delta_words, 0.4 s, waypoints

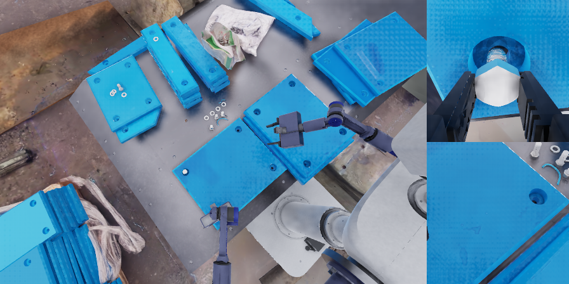R 261 975 278, -71 70 0, 0 0 100, 80. L 20 1121 -99, 7 99 -12, 86 0 50, 22. Camera 1196, -1 97 24, 100 1 0

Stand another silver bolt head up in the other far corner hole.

R left 1 tipaway 0 open 1 L left 1 down 6 tipaway 0 close 22
